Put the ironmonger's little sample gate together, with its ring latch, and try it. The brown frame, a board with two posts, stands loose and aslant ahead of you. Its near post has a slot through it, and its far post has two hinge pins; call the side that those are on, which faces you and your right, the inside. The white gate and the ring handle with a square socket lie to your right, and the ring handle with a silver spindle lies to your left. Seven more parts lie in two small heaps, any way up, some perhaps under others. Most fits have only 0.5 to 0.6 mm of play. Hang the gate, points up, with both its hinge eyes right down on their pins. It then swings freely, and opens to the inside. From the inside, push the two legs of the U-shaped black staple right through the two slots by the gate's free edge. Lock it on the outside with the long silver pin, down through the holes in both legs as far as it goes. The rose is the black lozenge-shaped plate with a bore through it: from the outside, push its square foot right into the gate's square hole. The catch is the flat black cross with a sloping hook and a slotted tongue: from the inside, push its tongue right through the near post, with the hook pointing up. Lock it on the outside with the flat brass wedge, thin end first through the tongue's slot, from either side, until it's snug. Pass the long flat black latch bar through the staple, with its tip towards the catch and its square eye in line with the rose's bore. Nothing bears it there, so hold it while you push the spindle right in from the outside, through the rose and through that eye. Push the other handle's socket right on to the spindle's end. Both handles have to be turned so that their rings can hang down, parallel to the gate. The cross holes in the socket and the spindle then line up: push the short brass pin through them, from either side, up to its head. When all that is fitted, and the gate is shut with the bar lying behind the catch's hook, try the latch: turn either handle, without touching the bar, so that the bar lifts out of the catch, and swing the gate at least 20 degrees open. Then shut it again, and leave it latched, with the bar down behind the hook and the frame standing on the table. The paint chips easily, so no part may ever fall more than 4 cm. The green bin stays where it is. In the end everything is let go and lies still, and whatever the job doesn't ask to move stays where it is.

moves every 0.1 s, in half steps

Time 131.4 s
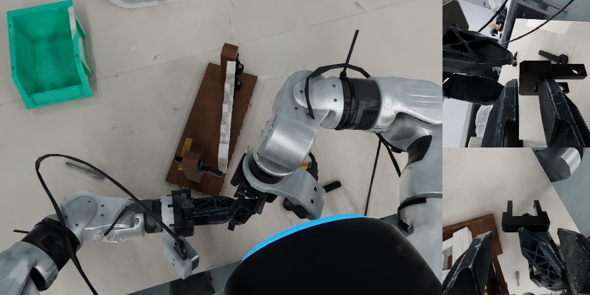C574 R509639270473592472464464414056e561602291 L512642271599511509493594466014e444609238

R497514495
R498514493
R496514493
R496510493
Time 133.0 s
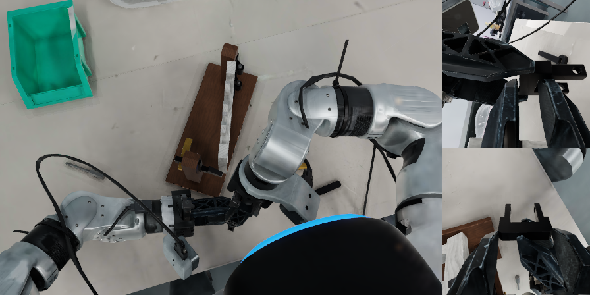C574 R508642268473592472464464414045e560605290 L512642270599511509492594466014e444609238

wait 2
L499500502500498500514
L499500502500498500513
L500500500500500500510
R497496497 L498504499
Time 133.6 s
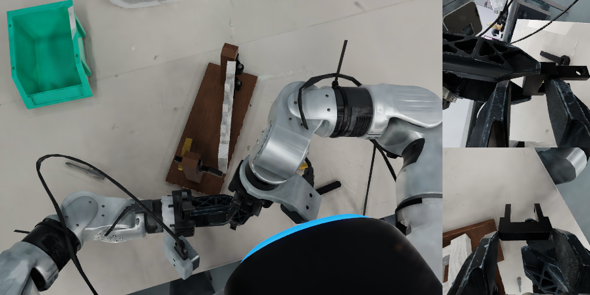C574 R509642269475593473464465414045e560605290 L513642270599510509494594466025e444609238

R497496497 L498504499
R496498499
hold
hold
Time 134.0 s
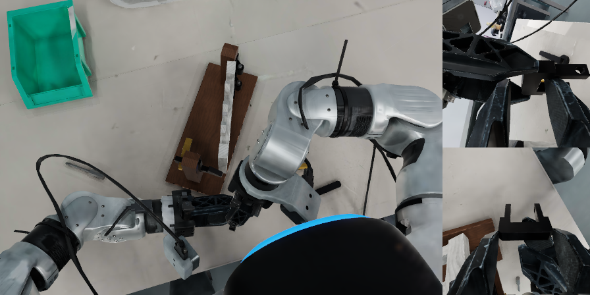C574 R509642268474593473464464414045e560605290 L512642270599511509493594466025e444609238

L492500500
L484498497
L467496498
L454492499500498500500
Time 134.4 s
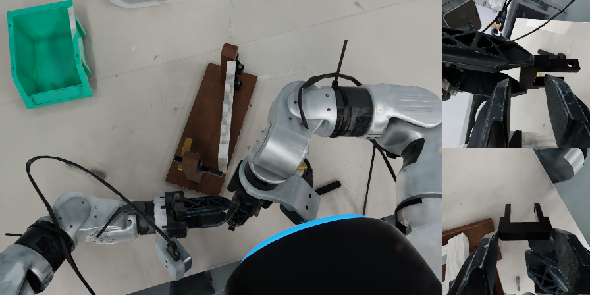C574 R509642268474593473464464414045e560605290 L509642270599511509493593465025e443607237

L447474515492488506500
L445458529484476510500
R496494501494506506490 L450436548474462511500
R493488502486514512490 L457430552466456509500
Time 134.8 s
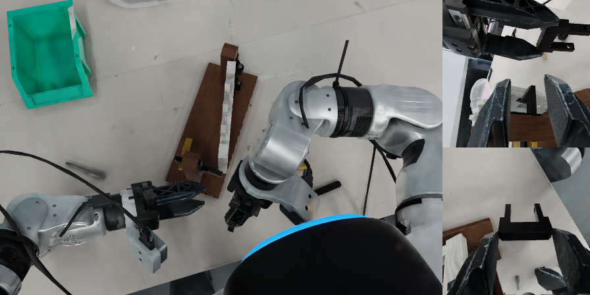C574 R508642268471591470463461416045e561606290 L497635276595522523491589456025e441598233

R486478504477524522490 L463426560460452507500
R481468507470532529490 L466430565456452508500
R474460509462540535490 L471444567443460503500
R472452510457546539490 L475458568433466501500
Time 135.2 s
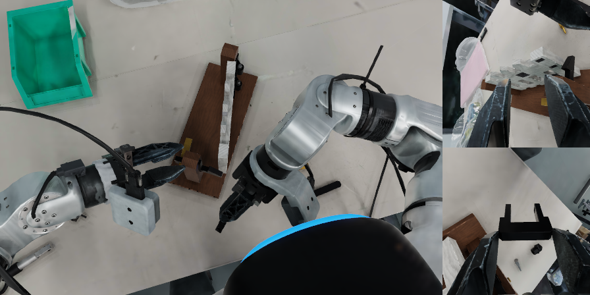C574 R506637269450577460455437436045e569611286 L490623288584537539499574433025e441588229

R473452513455550545490 L490488560423484491500
R476452518457552545490 L501508552420498482500
R488460526463554547490 L509528547422510474500
R499468531469556547490 L507530546430512475500
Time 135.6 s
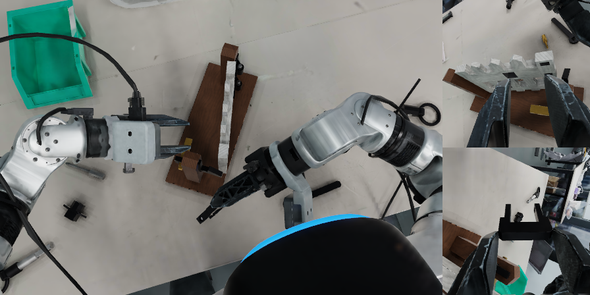C574 R503632271420547464460412474045e578621274 L494628294589543515500533405025e444590243

R521484542477558547490 L509526540442512476500
R533494550485560548490 L505520537452510479500e544560568
R550510555495558544490 L508512530465506483500e541550550
R562520556501556538490 L510504528477502487500
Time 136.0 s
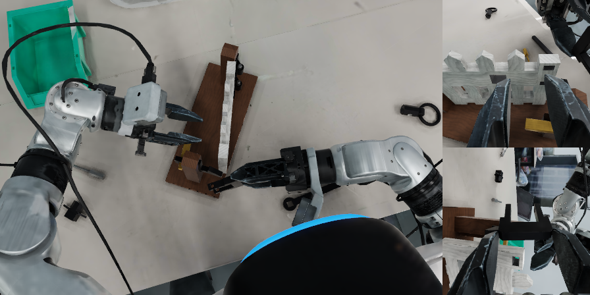C574 R511634280402519496481402499045e586629254 L498634297594533494493503400025e452601255

R563526553504548528490 L515500519490500493500
R558526545503542524490 L521502513
R541522531502532520490 L513498506
R529522521502524515490 L509496505
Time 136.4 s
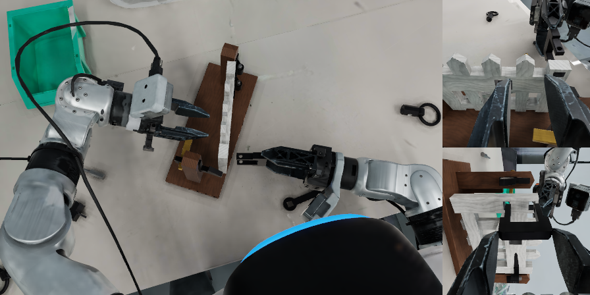C574 R520638288403504523496400501045e584633242 L500635299595530494494499400025e454603257

R503512509502512509490 L503496503
R485508502499504504490 L498498506
R481502494 L499498504
R486502490 L501496504
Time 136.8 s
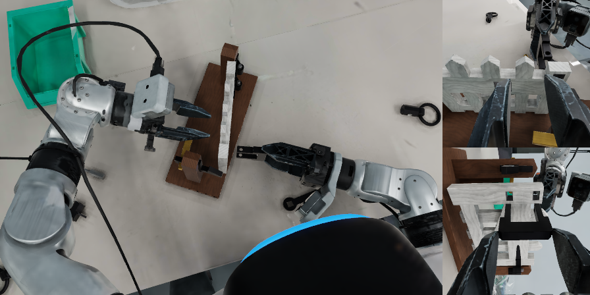C574 R520640290404501528499400500045e582634241 L500635298595530494494499400025e454603258

R491500487 L501496504
R493500488 L499496502
R493498488 L499498502
R491498487
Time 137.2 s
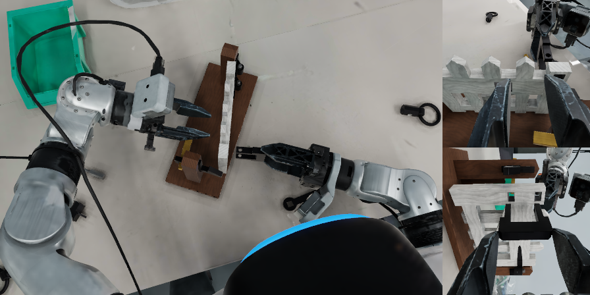C574 R520640290404501527499400500045e582634240 L500635299595530494493499400025e454602258

R495498488
R496498493
R499498496
hold
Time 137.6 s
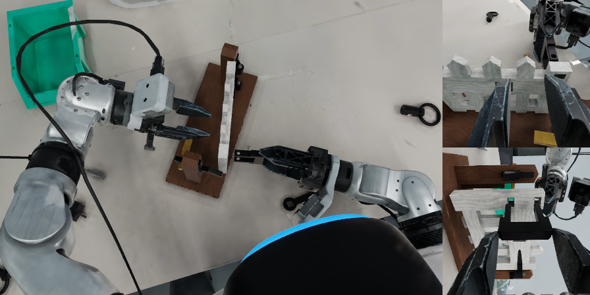C574 R519640289404501526499400501045e582634240 L500635299595531494494500400025e454602258

hold
hold
hold
R498500499502502501490 L511504499
R498500501 L518510497502502501500
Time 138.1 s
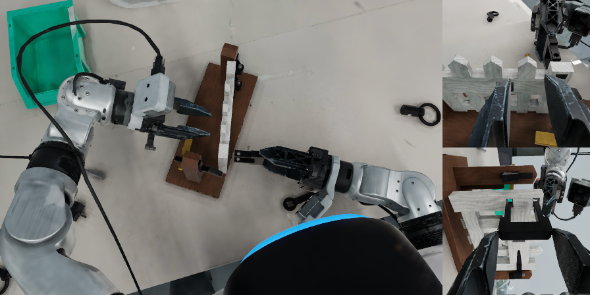C574 R519640288404500526500400501045e582634240 L501635299595531494494500400025e455602258

R496500501 L518510495
L516510494
L514512494
L516512494
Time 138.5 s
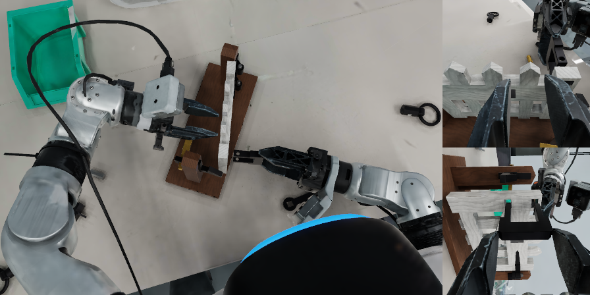C574 R519639288404500527500400500045e582634240 L504636299595531494494502400025e455603258

L512510493
L512510493
L514510494
L510508495498500501475
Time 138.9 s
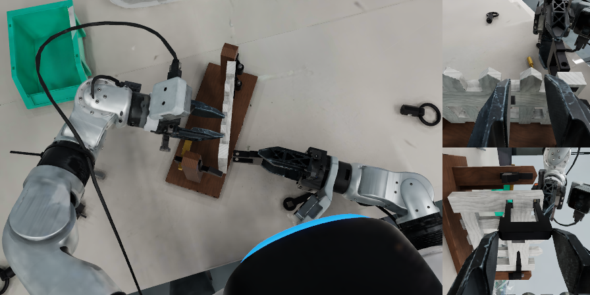C574 R519640288404500527500400500045e581635240 L506636299595531494493502400022e455603258

L506508495498502501475
L502506499498500501483
L500506500498500501483
L502506499498500501483
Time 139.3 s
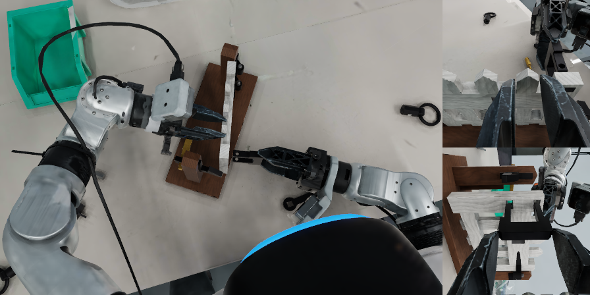C574 R518640288404500527500400500045e581635240 L506637298595531493492501400018e455603258

L502506499
L502506499
L502506499
L502506499
L502504499
L501506498
L500506500
L500506500
L500506500
L502504499
L502504499
L502506499
L500506500
L500506500
R498500501 L500506500
R495498503501498502490 L500506500
R494498500 L500506500
R496502501 L502504499
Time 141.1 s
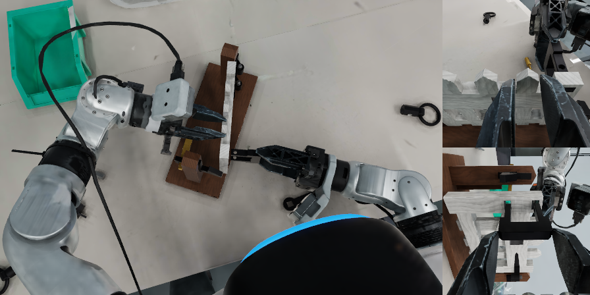C574 R518639289404500526500400499045e581635240 L506637298595531493492501400018e455603259

R496502501 L502504499
L502506499
R498500499 L500506500
R498500501 L500506500
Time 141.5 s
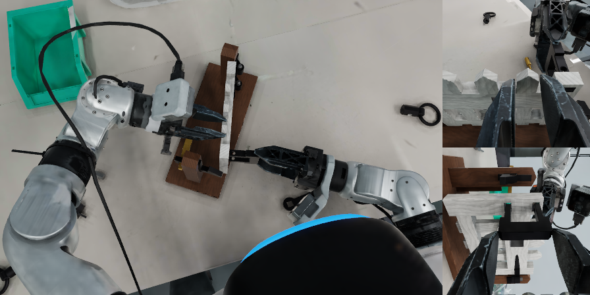C574 R517640289403499526501400499045e581635241 L506637298595531493492501400018e455603259

R496502499 L502504499
L502504499
R498500499500502500490 L502506499
R498498499 L500506500
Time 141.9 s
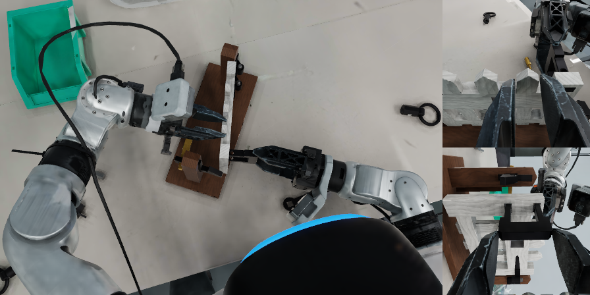C574 R516640289404499526500400499045e580635240 L506637298595531493492501400018e455603259

R499498502499500498490 L500506500
R499498502 L502504499
R499500502499498502490 L502504499
R499502502 L502506499
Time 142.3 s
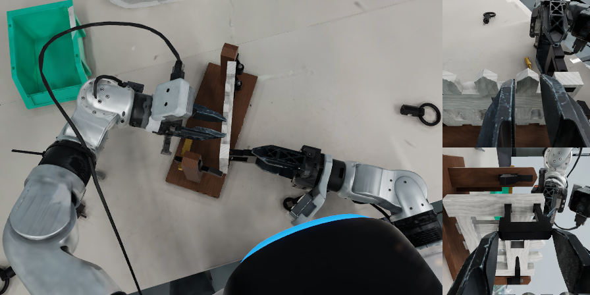C574 R516640289403500526500400499045e580636241 L506637298595531493492501400018e455603259

R500504500 L500506500
R499504498499502502490 L500506500
R499500498 L501504498
R497498497 L502504499
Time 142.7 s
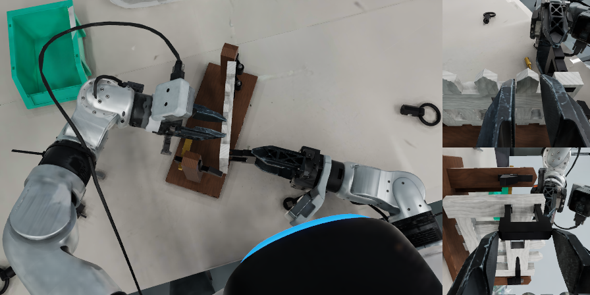C574 R516640289404499527501400499045e580636240 L506637298595531493492501400018e455603259

L502506499
R498500501 L500506500
L500506500
L500506500
L500506500
L500506500
L501504498
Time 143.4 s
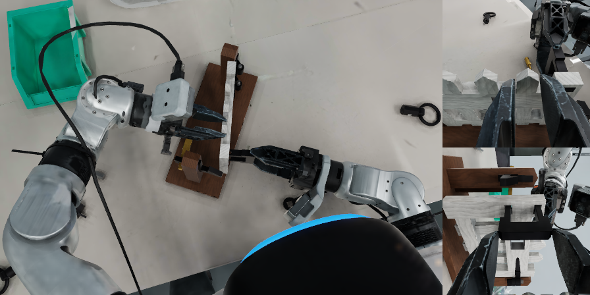C574 R516640289404499527501400499045e579636240 L506637298595531493492501400018e455603259

L501504498
L502506499
L500506500
L500506500
L501504498
L500504500
L501506498
L500506500
L502504499
R494500500 L500506500
R485500502 L500506500
R480500502 L500506500
R480500502 L501504498
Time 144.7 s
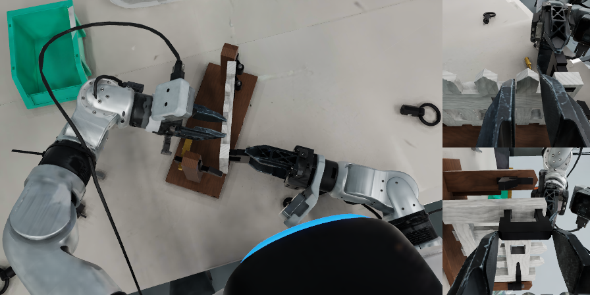C574 R513640289404499527502400500045e578637241 L506637298595531493492501400018e455603258

R487500500 L501504498
R485500502 L502506499
R483500501 L502506501
R485500502 L502506501
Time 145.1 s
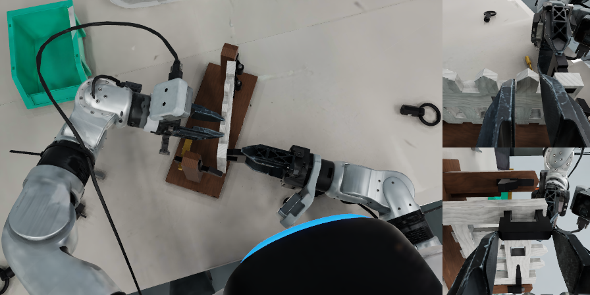C574 R512640289404499527501400500045e577637241 L506637298595532493492501400018e455603258

R484500504 L504504499
R484500504 L504504499
R487500502 L507504498
R489500501 L509506498
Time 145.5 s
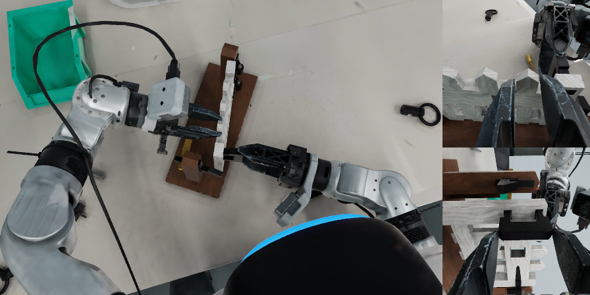C574 R511640290404499527501400500045e576638241 L505637299594532494493501400018e455602258

R491500502 L509506497
R491500502 L509506497
R496500501 L511506497
R498500499 L511506497
L509506497
L509506497
L511506497
L511506497
L509506497
L509506497
L511506497
L511506497
L509506497
L509506497
L511504497
L511506497
L509506497
R494500500501504498490 L509504497
R490500499501510498490 L511504497
R485500500501508498490 L511506497
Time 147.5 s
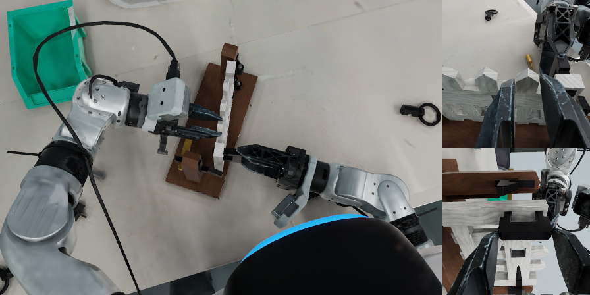C574 R510640289405499530501400501045e575638240 L505637299594532494493501400018e455602258

R483500501 L509506497
R485500500 L507504498
R485502500 L506504500
R489500503 L507504498
